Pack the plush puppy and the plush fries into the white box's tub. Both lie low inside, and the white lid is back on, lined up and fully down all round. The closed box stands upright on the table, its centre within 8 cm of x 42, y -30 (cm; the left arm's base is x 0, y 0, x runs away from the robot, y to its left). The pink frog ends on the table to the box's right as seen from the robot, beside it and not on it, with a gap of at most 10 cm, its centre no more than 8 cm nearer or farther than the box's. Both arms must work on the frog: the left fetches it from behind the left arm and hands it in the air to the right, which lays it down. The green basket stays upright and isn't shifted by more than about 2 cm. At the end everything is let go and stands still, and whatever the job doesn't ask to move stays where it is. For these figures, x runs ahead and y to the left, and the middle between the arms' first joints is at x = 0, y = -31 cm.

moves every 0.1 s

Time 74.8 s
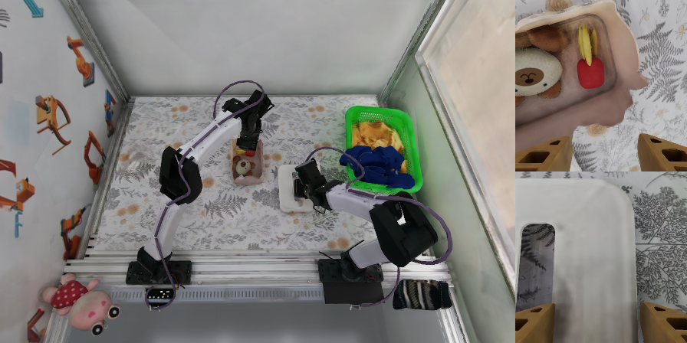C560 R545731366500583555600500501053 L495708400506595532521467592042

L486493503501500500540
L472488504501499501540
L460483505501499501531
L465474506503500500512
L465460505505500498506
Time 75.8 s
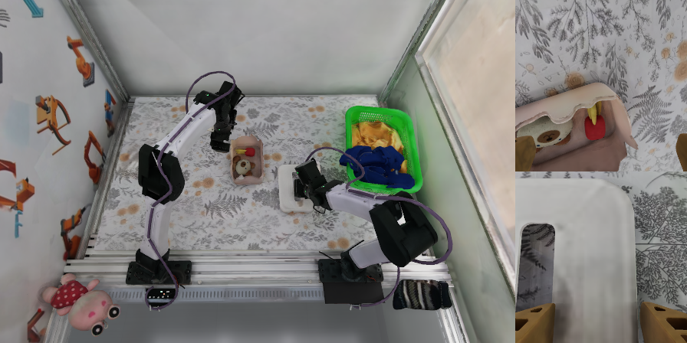C560 R545731366500583555600500501053 L471704404499595530517470594093

L460469488502502500500
L468468489502502499500
L467467489503502499500
L466469486502503499500
L460470482
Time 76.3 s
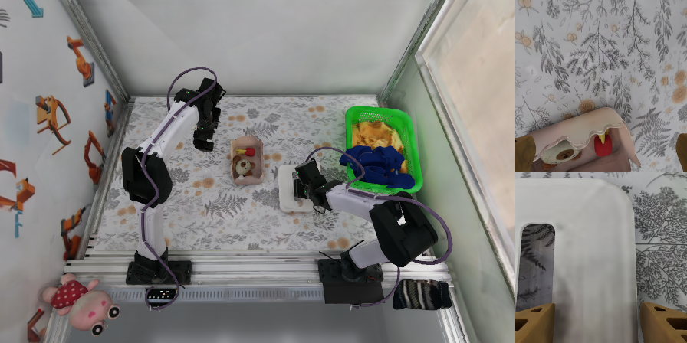C560 R545731366500583555600500501053 L456700402497595530517471594093

L468472485502502499500
L468472482502502499500
L468473479502503499500
L464474476501503500500
L470474480
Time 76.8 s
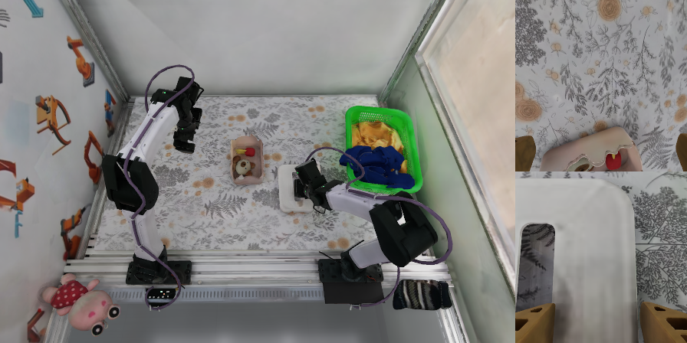C560 R545731366500583555600500501053 L442695398494596529515472595093

L470474479502502499500
L470477474
L466478470500502499500
L473478475
R497488502 L475478474502502500500
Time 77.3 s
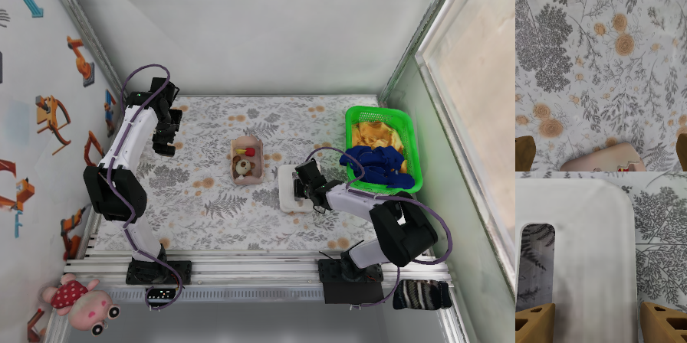C560 R545731366500583555600500501053 L428692392492596528513473595093

R495477503 L475481469501503500500
R493466504 L471481464
R495468504 L475480471502502499500
R495463501 L477481470502502499500
R494460499 L479485466502503500500
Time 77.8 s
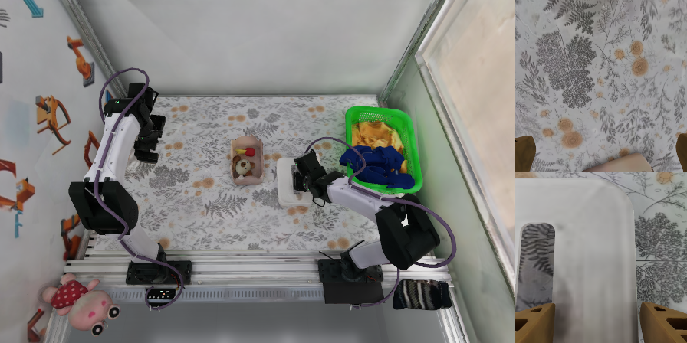C560 R543722369500583555600500501053 L416689383490596527512475596093

R493453499 L476487460501503500500
R494460499 L481485467501503500500
R494462498 L483485468502503500500
R493463498 L484488465502503499500
R489457502499501499490 L482491457501502499500
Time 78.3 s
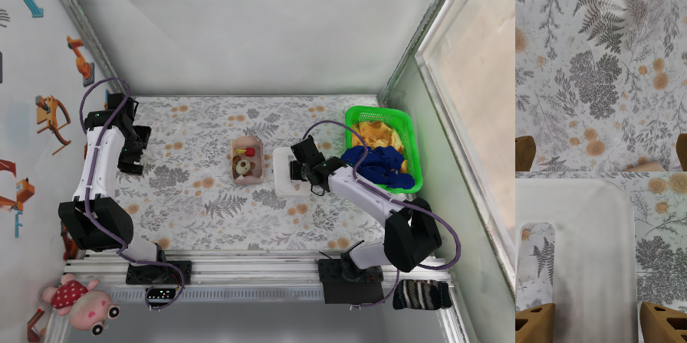C560 R538706372497583556600501503053 L406688371488596524510477597093

R492466502 L486489465
R489478505497502499490 L489490464502503500500
R485488506495502497490 L490494462501504500500
R478486512495501498490 L488496455500503500500
R482487508 L491494464
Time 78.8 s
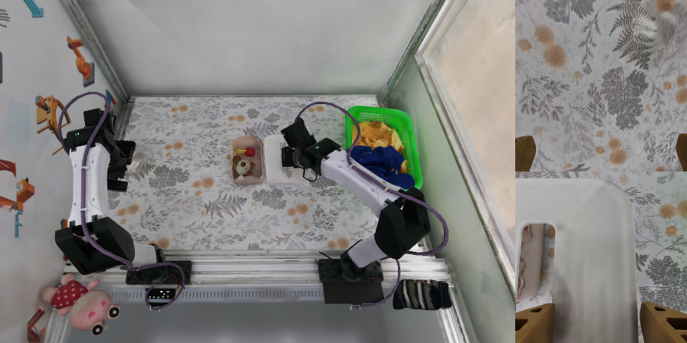C560 R531697378496584555600502504053 L398688357485596522508479597093

R482490509 L496496464502503500500
R479495511498502500490 L498500461501503500500
R472496517497501500490 L496503454
R478496513 L498498464502502500500
R478496512 L499501465502503501500
